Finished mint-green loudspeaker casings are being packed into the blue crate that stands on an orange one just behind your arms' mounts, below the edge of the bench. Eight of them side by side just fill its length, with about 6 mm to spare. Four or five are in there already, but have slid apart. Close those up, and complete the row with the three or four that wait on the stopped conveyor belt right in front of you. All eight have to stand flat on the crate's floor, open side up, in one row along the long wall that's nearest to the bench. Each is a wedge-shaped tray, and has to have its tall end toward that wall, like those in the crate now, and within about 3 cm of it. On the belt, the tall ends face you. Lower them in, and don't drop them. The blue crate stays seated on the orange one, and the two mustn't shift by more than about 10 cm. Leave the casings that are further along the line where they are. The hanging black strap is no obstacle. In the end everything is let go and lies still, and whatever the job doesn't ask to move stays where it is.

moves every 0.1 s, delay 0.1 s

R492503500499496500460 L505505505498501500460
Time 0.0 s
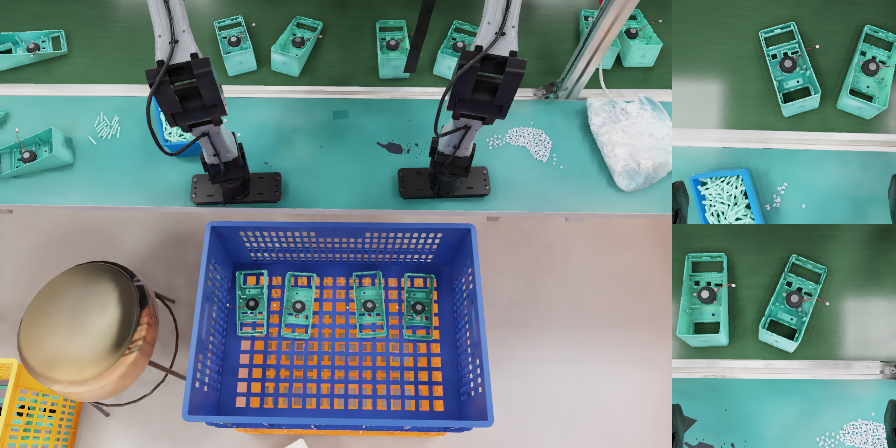C566 R562689456501589546600499501098 L424687455500588548600498504098

R484506500498492500460 L511510509497503501460
R467513499496484500461 L522522519493506501460
R454517497495477499480 L530531527491507502479
R439523491494469498490 L538542536488509503490
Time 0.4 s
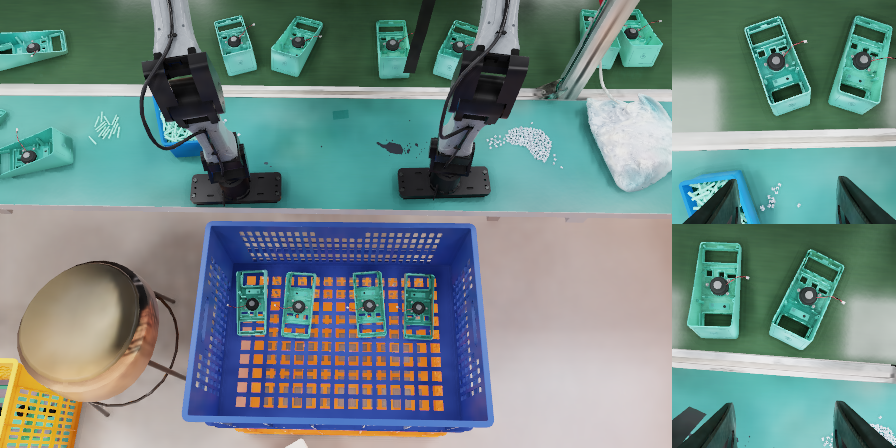C566 R556692456496591542599499511044 L429691458503590544600498497043

R431525486494463498500 L543550540486509504500
R430526478495461497500 L545554542485509504500
R431525472496460497500 L546556542485509504500
R436525463497459497500 L545554543488509504500
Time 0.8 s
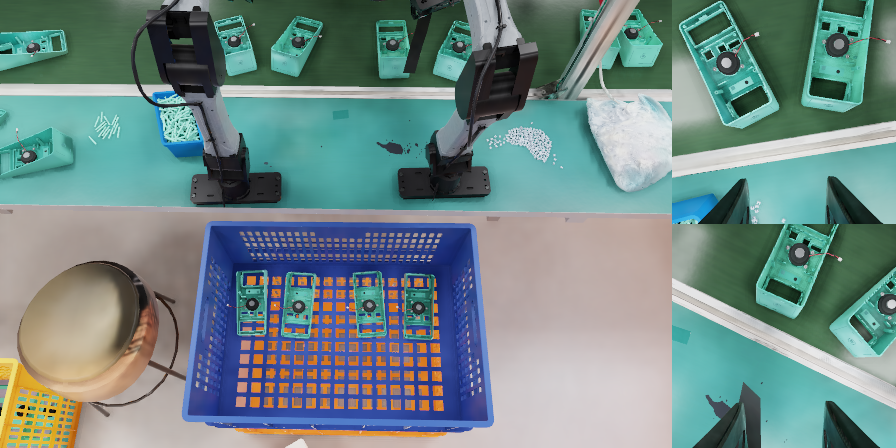C566 R533702451484595528587500549039 L445709470505597525599499483038

R440524458497459497500 L544549546491510504500
R446523451498459496500 L539546541493509503500
R449523448498459496500 L535546538495508502500
R458524443499459496500 L526540529497506501500
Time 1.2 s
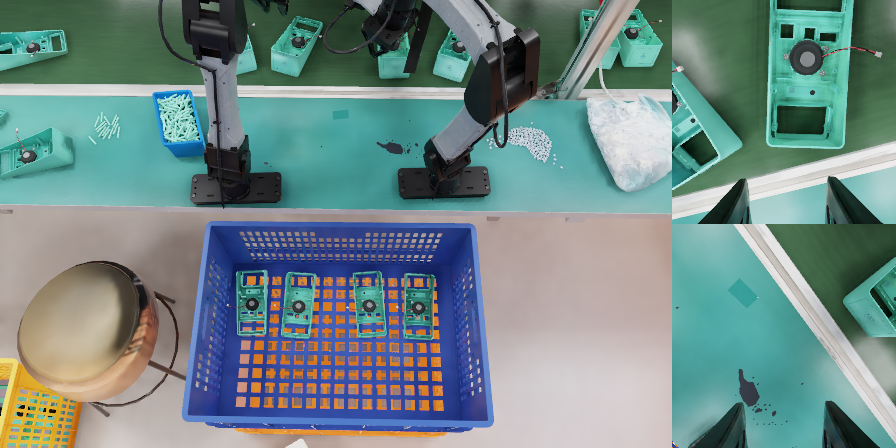C566 R512712436480597512556501583039 L459730482502600507596500472038

R464524442500460496500 L520535524499505501500
R472525439501460496500 L512523517501503500500
R477524438501460496500 L509516513503502500500
R485523436502460496500 L506506510503502499500
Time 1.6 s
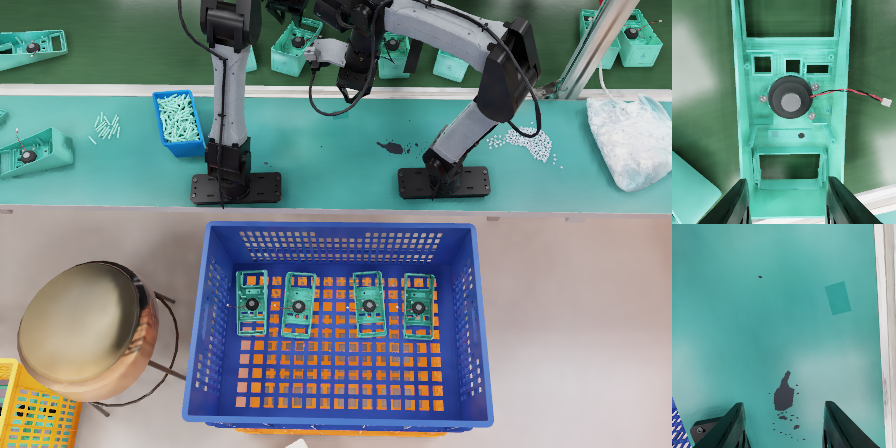C566 R499722415484599499513503599039 L465743487501600503595499468038

R490522437503459497500 L504504505
R496522438503459497500 L503504502
R499520439504460498500 L503504502
R503519439504460498500 L503504502
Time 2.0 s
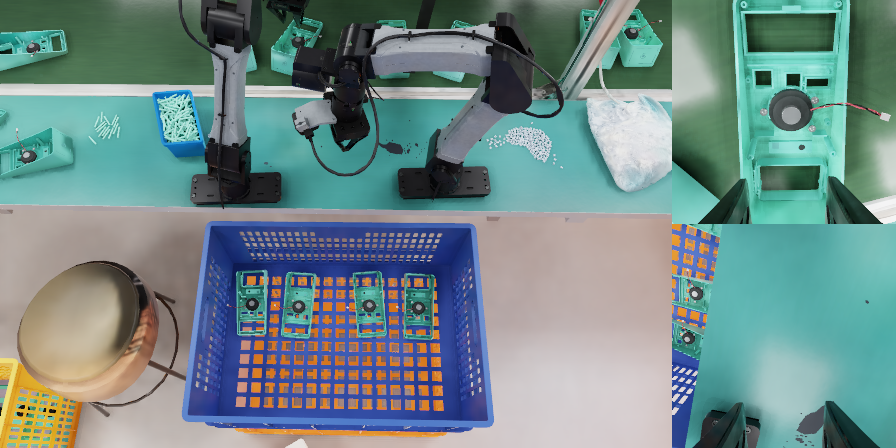C566 R496730392491599494466503594039 L465743489502600504595500468038

R506520439504460498500 L503504502
R511522440504460498500 L503503502
R514523441504459498500 L503502501
R519526442505459498500 L502501501
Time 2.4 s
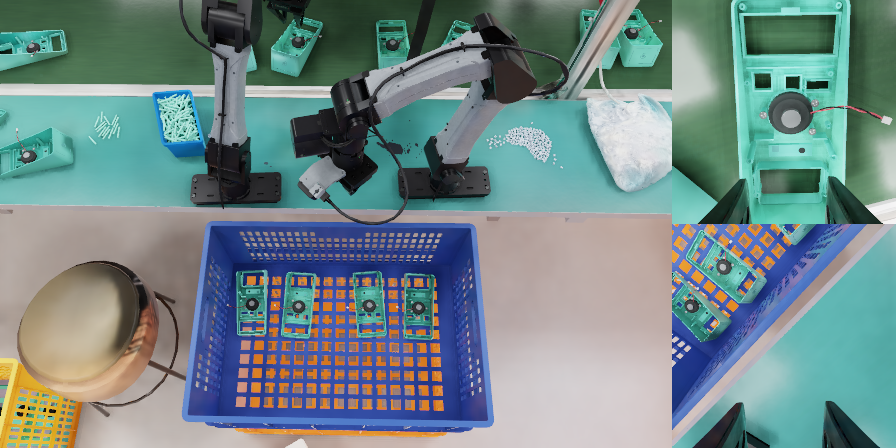C566 R498737370497600494428502569039 L465744489502600504595500467038

R521530442505459499500 L501499501
R525542446505461499500 L501499501
R527552450505462499500
R525566463505468499500
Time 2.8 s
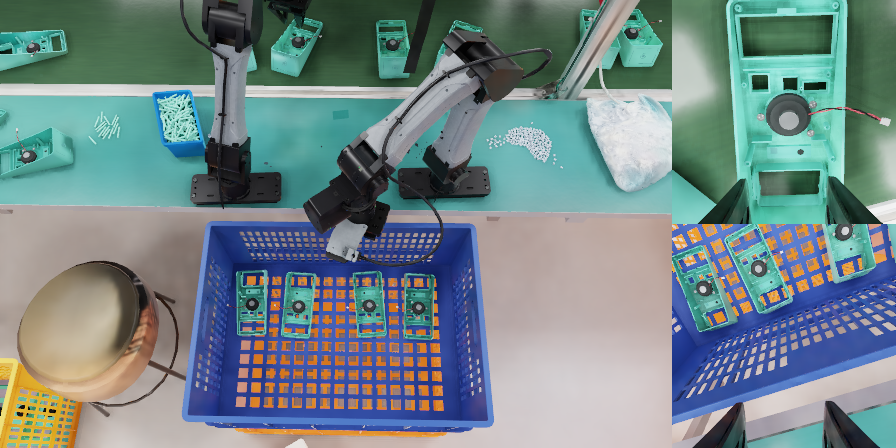C566 R505749349500600496405501530039 L466744489502600504594500467038

R522575474504473499500
R516580489505481499500
R513581496505485499500
R509582503504489499500
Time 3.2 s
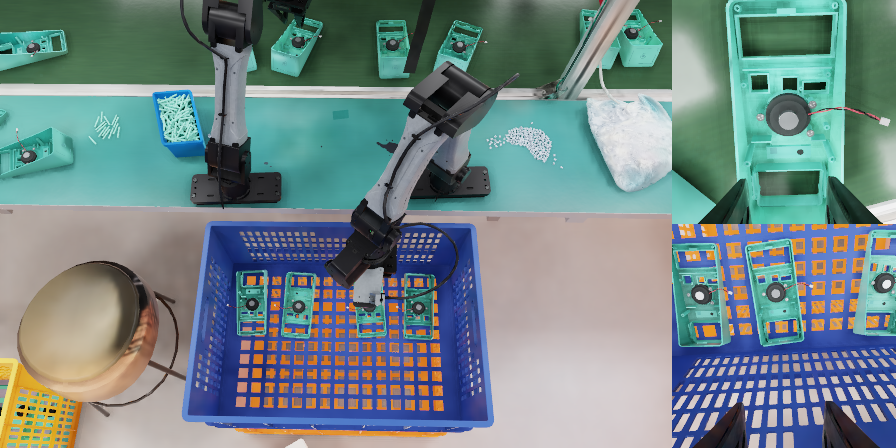C566 R510774339500600497400500504039 L466744489502600504594500467038

R508583506504491499500
R508578509504494498500
R507572510504495498500
R505558508503496499500
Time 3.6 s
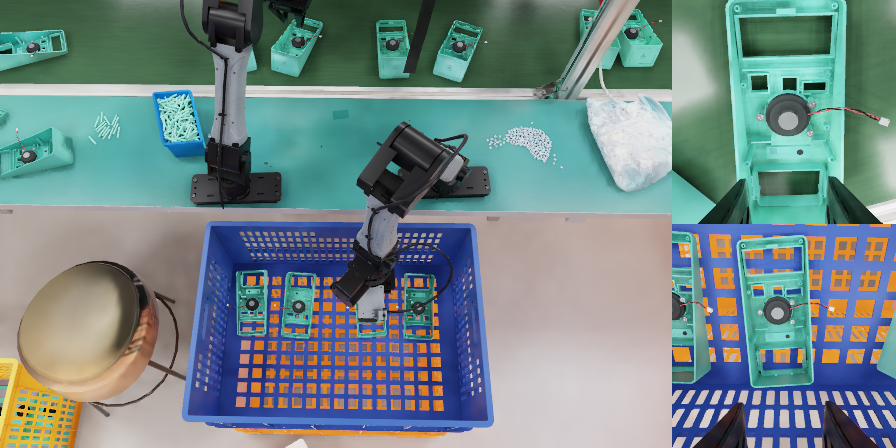C566 R511803339501600499400501497039 L466744489502600504594500467038

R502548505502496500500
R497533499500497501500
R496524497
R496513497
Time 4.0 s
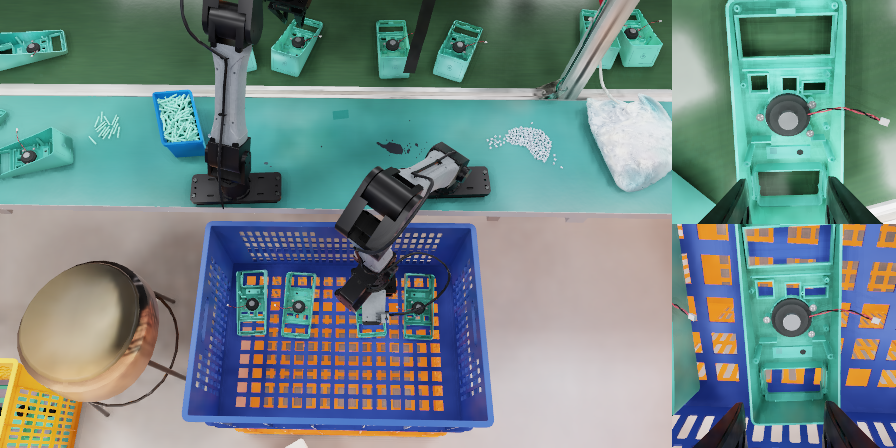C566 R514818342503600501400503496039 L466744489502600504594500467038

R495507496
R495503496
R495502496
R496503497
